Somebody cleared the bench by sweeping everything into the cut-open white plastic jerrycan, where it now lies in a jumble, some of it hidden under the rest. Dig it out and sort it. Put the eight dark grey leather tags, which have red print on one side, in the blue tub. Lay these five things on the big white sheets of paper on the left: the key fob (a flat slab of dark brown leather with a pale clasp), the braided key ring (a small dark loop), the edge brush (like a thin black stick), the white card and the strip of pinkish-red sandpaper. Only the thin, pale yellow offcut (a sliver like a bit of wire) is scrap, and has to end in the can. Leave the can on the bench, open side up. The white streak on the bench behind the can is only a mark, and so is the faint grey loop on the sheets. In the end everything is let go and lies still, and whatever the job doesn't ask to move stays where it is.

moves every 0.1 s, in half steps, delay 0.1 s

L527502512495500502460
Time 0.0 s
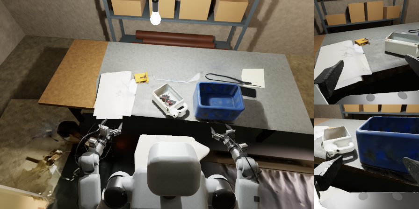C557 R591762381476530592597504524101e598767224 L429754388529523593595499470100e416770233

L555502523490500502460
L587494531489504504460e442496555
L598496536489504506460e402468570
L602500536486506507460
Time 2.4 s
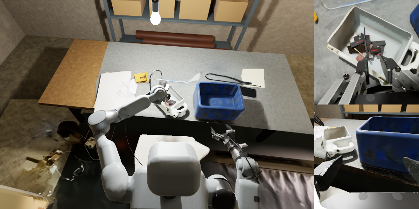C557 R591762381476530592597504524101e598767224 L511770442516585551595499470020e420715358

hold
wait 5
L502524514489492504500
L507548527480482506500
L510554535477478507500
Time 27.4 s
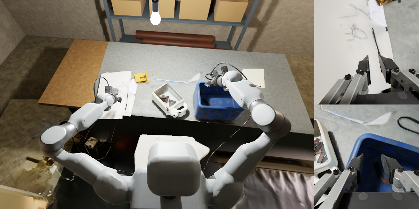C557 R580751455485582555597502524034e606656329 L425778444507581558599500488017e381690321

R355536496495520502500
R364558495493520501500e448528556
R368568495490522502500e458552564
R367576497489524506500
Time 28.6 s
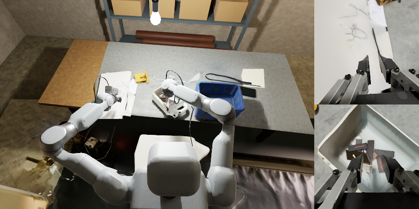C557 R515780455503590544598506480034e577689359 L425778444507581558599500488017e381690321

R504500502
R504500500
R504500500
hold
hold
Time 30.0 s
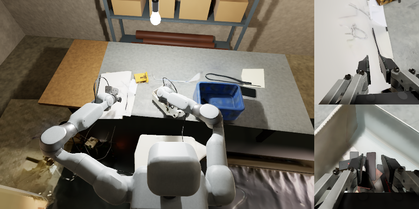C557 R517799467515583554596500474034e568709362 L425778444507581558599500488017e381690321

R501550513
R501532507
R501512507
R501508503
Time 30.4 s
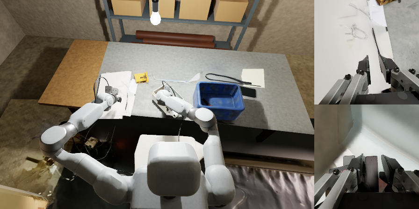C557 R518807470518581556596499472034e563718362 L425778444507581558599500488017e381690321

R499504502500500500465e499514497
R498502499500500500466e499514497
R499502497500502500476
R502500501500500500488
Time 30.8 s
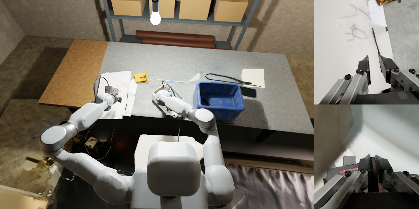C557 R518808470518581556596498471008e563720362 L425778444507581558599500488017e381690321

hold
R498504499
hold
hold
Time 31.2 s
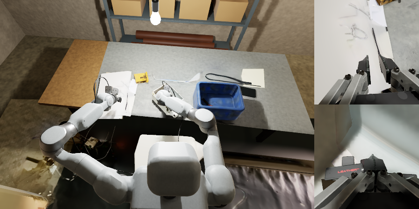C557 R518808470518581556596498472000e563720362 L425778444507581558599500488017e381690321

hold
R500476500
R500452500
R493418486
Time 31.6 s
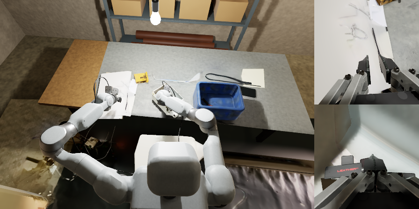C557 R518806469518581555596498471000e564719362 L425778444507581558599500488017e381690321

R490398469
R506400452e571470493
R528410443e592476487
R551434435
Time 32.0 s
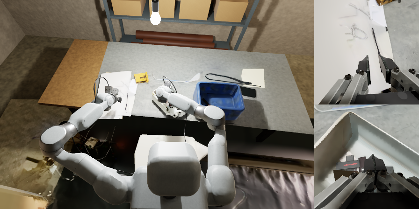C557 R521788463519581555596497471000e575711361 L425778444507581558599500488017e381690321

R559444437
R552458449
R538468460
R513482477
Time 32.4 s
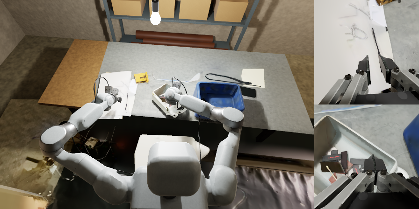C557 R533779452518581555596498471000e593707356 L425778444507581558599500488017e381690321

R501490492
R496496498
R497496501
R497496501
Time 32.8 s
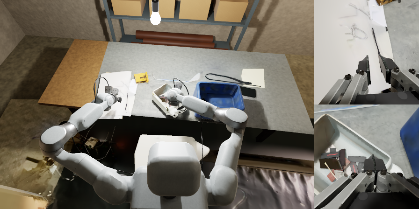C557 R534778450518581556596498472000e596706355 L425778444507581558599500488017e381690321

R497496501
R500496500
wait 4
R497502501497488501519
R496506500497476503519
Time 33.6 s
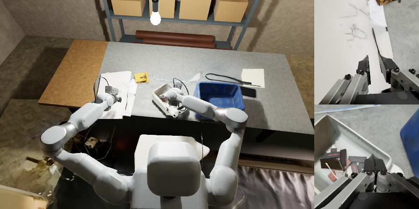C557 R534777450517581556596498474001e596705354 L425778444507581558599500488017e381690321

R487508501494462504516
R470510498491450505505
R454504499491446505500
R449502501491446505500
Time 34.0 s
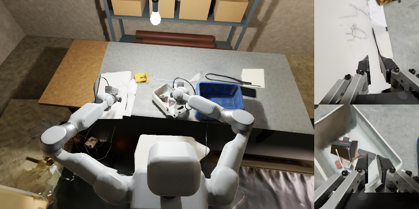C557 R527779449496584554600501505018e602704352 L425778444507581558599500488017e381690321

R446502504489448504500
R449504505488448501500e450400514
R457504507489448500500e416354515
R485502513492448494500e399372514
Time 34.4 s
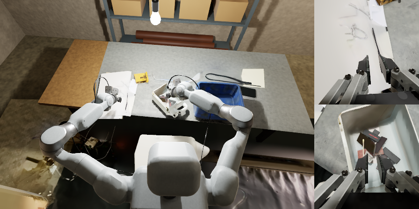C557 R512780448472587540590509544018e597695353 L425778444507581558599500488017e381690321

R511504518494460493500e423430511
R520506518496470494500e445470510
R518502515500488496500
R512500512
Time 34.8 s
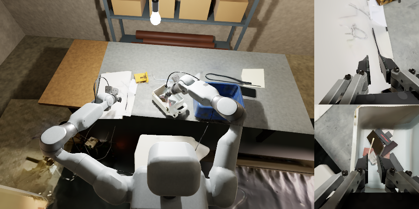C557 R511781449465589527575510566018e584681355 L425778444507581558599500488017e381690321

R501500503
hold
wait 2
R487526509498504504500
R475552522498506505500
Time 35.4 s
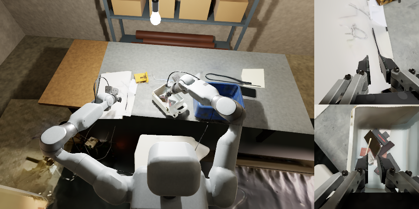C557 R511781450465589528575509565018e582682356 L425778444507581558599500488017e381690321

R466576526495508506500
R462582531496512509500
R464580532498512510500
R468580527497510507500
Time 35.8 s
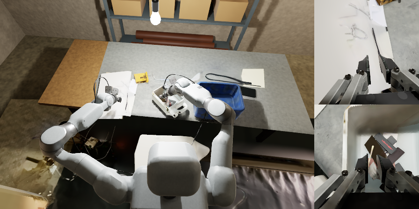C557 R504795455462588529579514560018e576693360 L425778444507581558599500488017e381690321

R482558520498506504500
R492538512
R503516508
R501510503
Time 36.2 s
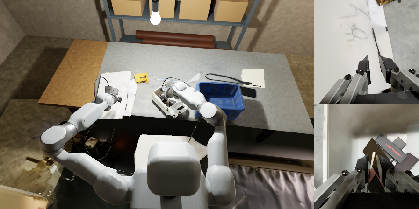C557 R500805459461587529580517557018e570703362 L425778444507581558599500488017e381690321

R500506500499500502482
R501504498499500502482
R503504499500500500489
hold
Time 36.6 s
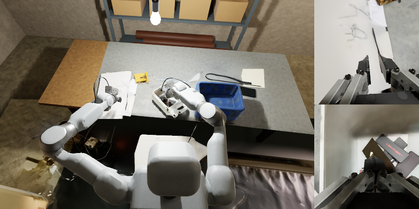C557 R500806459460587529580518557000e569704362 L425778444507581558599500488017e381690321

hold
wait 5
R501486498
R502472495
R515456487497498501519
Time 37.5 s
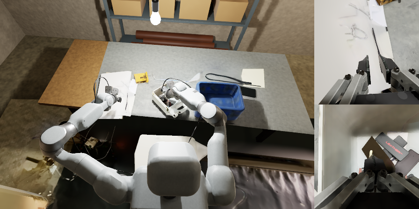C557 R501805458460587529580517557000e571702362 L425778444507581558599500488017e381690321

R526452477492496503519
R545440463489494506516
R557428451487490505505
R563422449485490504500
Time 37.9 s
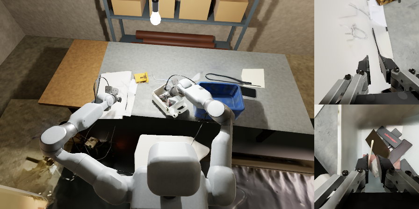C557 R507795452457588521577524559018e577694360 L425778444507581558599500488017e381690321

R557422451485490504500
R551442464488492501500
R541458477494494499500
R519482487
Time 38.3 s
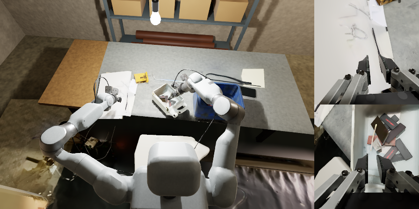C557 R518782443453588510572532561018e581681356 L425778444507581558599500488017e381690321

R503492497
hold
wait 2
R485524500499504502500
R471550500497508501500
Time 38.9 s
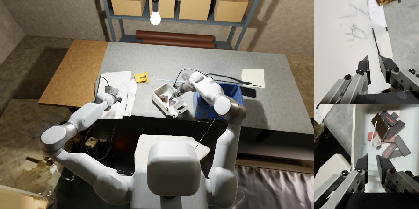C557 R519781442453588509572532561018e581679355 L425778444507581558599500488017e381690321

R458576496497508503500
R451582497497510503500
R456582500497510503500
R460576502498508504500
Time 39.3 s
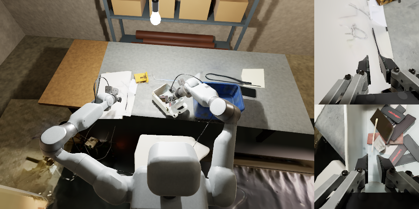C557 R512795442452587511576535555018e579687358 L425778444507581558599500488017e381690321

R476556504499506502500
R488536501
R495514506
R498506505
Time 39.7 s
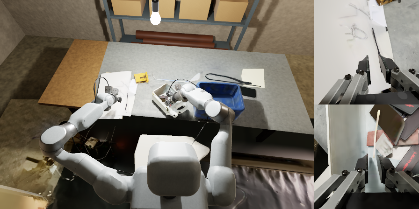C557 R507806442452587511577536552018e576694360 L425778444507581558599500488017e381690321

R496500505502500501482
R497498503502500501482
R497498501500500500489
hold
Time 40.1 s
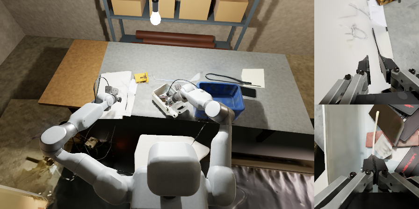C557 R507806443452587512577536552002e576695360 L425778444507581558599500488017e381690321

hold
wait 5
R504484506
R508468512
R517464530508504493498
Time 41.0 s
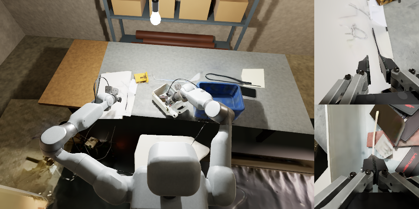C557 R507804443452587511577536552002e575694360 L425778444507581558599500488017e381690321

R525470542515508487498
R526484540518510480498
R526494540521510474498
R522500539521510472498
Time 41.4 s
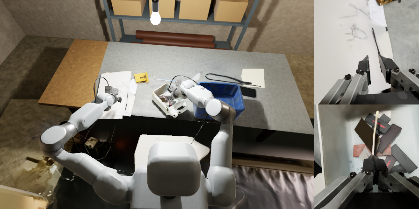C557 R513800452464590524584521550002e574689359 L425778444507581558599500488017e381690321

R526502540520510472498
R528502539520510472498
R529500544520510472498
R523518532512508479498e486528507
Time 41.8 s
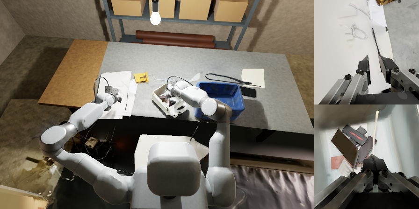C557 R519799461485590540590495544002e569687360 L425778444507581558599500488017e381690321

R516532527508504488498e496546509
R513544515
R512542512
R506524507500502500516
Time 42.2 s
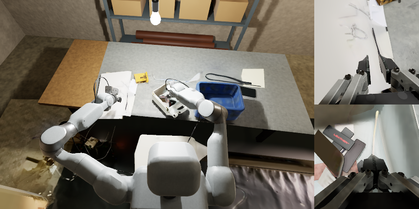C557 R522805466493589545590486541002e567693361 L425778444507581558599500488017e381690321

R504510502500502500516
R501500503500500500513
R501500503500500500505
hold
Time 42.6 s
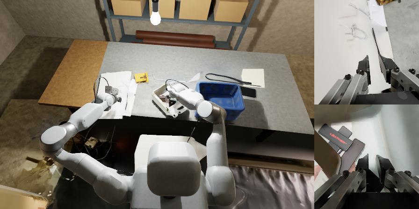C557 R522807467493589545590487540017e566695362 L425778444507581558599500488017e381690321

hold
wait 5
R502486496
R503472493
R511450500501512503540
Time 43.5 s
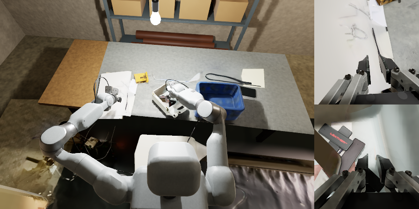C557 R523806466494589544590486540017e567694361 L425778444507581558599500488017e381690321

R518438508502524505540
R524416511501538507540e535478492
R532398512502548510529e539484491
R521392512505552513517
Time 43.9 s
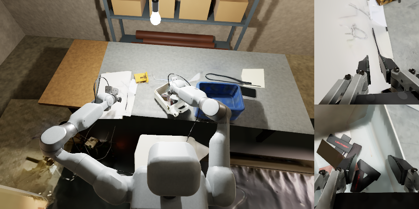C557 R528793467502589545597488519062e571689360 L425778444507581558599500488017e381690321

R518396508504554511508
R505424494503554508500e508512501
R496444485506554507500e504532506
R465496456501552513500
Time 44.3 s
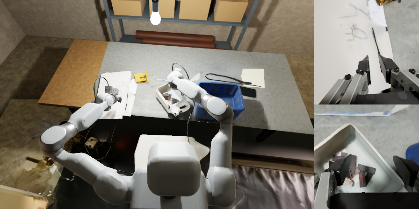C557 R533775468516588545597494478074e573688359 L425778444507581558599500488017e381690321

R454526442499550513500
R447538443497536512500e482556511
R455536453495524511500
R475518478497512507500
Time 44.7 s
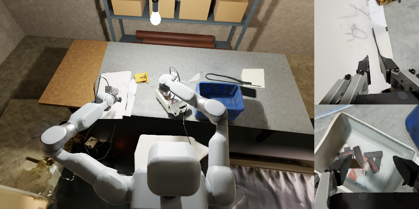C557 R527778458523589538585500448074e570696361 L425778444507581558599500488017e381690321

R487504494e499514502
Re504510502
hold
hold
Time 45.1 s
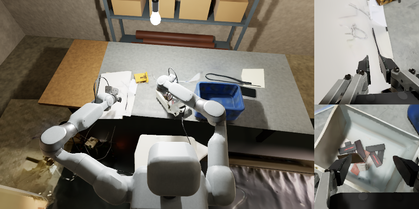C557 R524780456523590537584501445074e570699362 L425778444507581558599500488017e381690321

hold
hold
hold
hold
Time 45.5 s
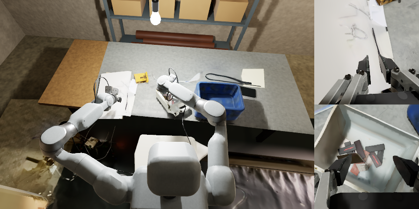C557 R524780456523590537584502445074e570699362 L425778444507581558599500488017e381690321

hold
R498498499501490498462
R499498497503478499462
R489498491503462499471e559524492
R481498485502452496489e564532490
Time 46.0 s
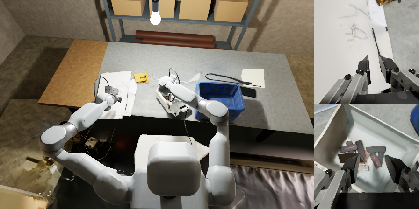C557 R525779456519589541589501455043e574699361 L425778444507581558599500488017e381690321

R460506471499450502500
R454504466502448501500
R457502465503446499500
R455500464503446499500e544506485
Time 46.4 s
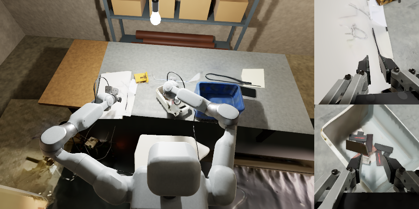C557 R519779452504589546599501490036e586702358 L425778444507581558599500488017e381690321

R459498468503448499500e540502485
R461502469502448501500
R471502476502450501500
R480498480502454501500
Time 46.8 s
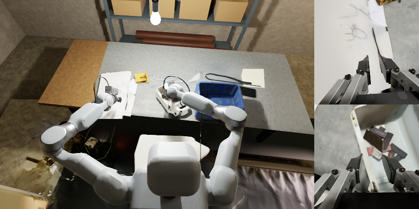C557 R511779447486587546596500528036e594702355 L425778444507581558599500488017e381690321

R484514491502464501500e505454494
R493530501503474497500
R497544507501488498500
R494546508
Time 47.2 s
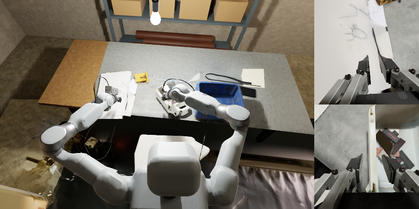C557 R508782446475586544587500550036e596697354 L425778444507581558599500488017e381690321

R492544507e471486511
R493542506e469478510
R501522507502500496463
R501506503501500498463
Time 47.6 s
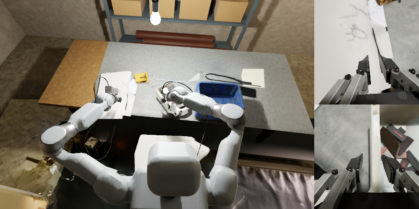C557 R506790447474587543586501551036e592696356 L425778444507581558599500488017e381690321

R497498501500500500475
R496498500500500500494
R496500500
hold
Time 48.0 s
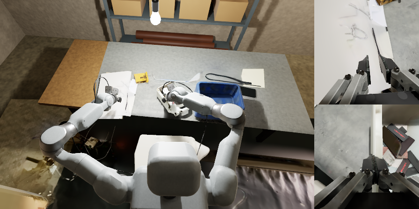C557 R507791447475587543586500550004e591696356 L425778444507581558599500488017e381690321

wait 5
R489498486500494500497
R477500472500486500497
R473500463500482500497
R480500467500484500497e490460498
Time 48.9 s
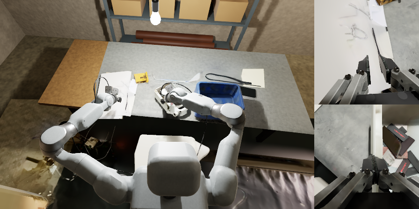C557 R503791444472587541583500556004e591695356 L425778444507581558599500488017e381690321

R489500480500492500533e488462497
R500500491501498498533
R502502496500500500527
R501502498500500500509
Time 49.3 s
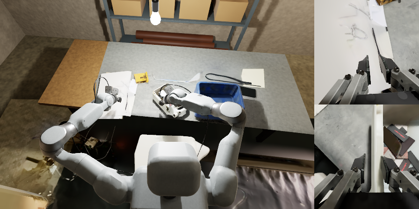C557 R501791441470586540580500560030e590691356 L425778444507581558599500488017e381690321

hold
hold
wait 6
R505476494
R510450487
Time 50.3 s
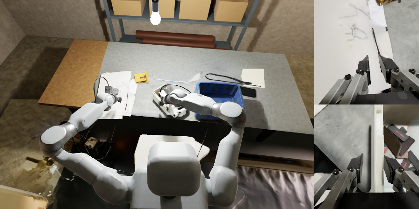C557 R501790440470587540580500560035e590690355 L425778444507581558599500488017e381690321

R509434489
R505436489e499436482
R516464494497508497500e483438488
R531488505494516493500
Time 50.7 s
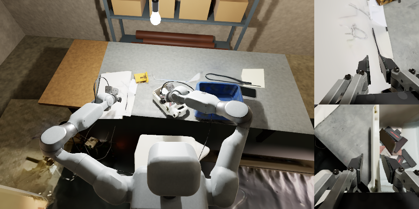C557 R504780438470587540581501558035e592682352 L425778444507581558599500488017e381690321

R547502508486526492500
R561502515484536491500e471474502
R560496523486538492500e468476503
R563496522484536491500
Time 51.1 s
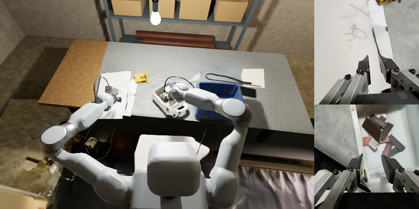C557 R514780439483592535592502540035e588677352 L425778444507581558599500488017e381690321

R549496518487528494500
R534496518493520497500
R516498509496510498500
R504498506e505512502
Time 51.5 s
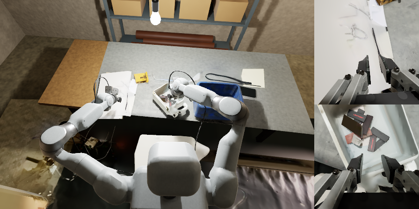C557 R523780442493595530597501522035e585676353 L425778444507581558599500488017e381690321

Re507512503
R496500500
hold
hold
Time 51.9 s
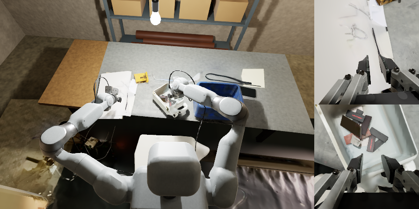C557 R523780442493595530598500522035e585677353 L425778444507581558599500488017e381690321

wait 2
R499522508
R497544516501502498500
R495566522
R493574525e485570524
R498578528501502498500e487578523
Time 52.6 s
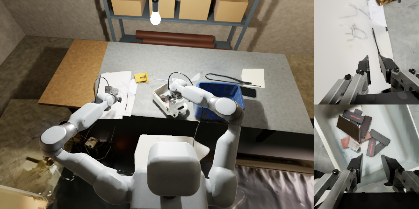C557 R522789446494595530598499521035e582683356 L425778444507581558599500488017e381690321

R496578524
R492570523500504500500
R496564523
R500546515
